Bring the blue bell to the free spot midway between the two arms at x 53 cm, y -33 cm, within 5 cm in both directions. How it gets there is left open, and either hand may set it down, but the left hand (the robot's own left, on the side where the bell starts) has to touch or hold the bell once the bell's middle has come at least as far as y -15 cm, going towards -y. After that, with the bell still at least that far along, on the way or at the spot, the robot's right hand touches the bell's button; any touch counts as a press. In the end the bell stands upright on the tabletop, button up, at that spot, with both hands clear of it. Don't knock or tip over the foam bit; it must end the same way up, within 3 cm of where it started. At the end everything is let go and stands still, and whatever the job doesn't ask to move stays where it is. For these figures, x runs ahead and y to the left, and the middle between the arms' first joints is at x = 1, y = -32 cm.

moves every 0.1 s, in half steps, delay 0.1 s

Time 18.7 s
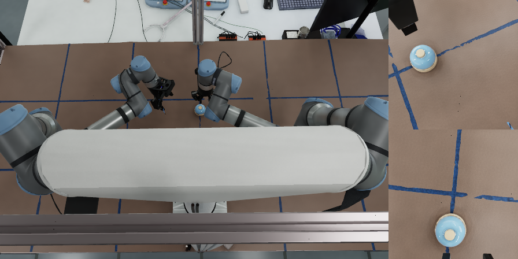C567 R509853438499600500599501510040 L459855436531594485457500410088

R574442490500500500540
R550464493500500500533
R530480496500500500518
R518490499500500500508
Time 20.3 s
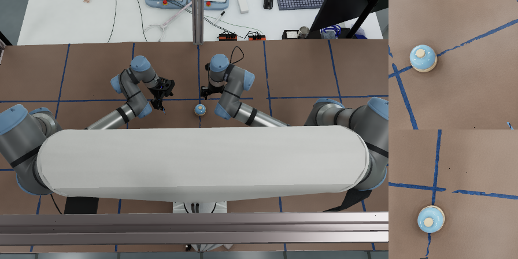C567 R520844437499600500599501510087 L459855436531594485457500410088

hold
hold
hold
hold
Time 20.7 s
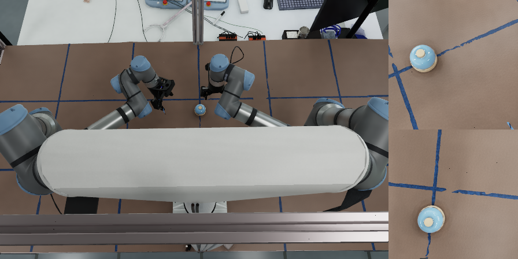C567 R520844437499600500599501510087 L459855436531594485457500410088

hold
hold
hold
hold
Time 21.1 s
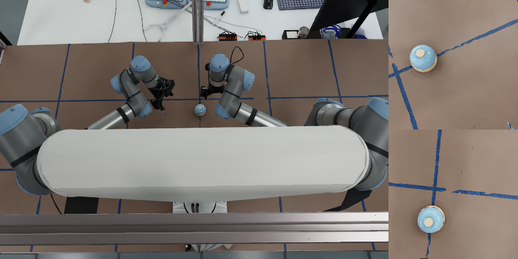C567 R520844437499600500599501510087 L459855436531594485457500410088

done
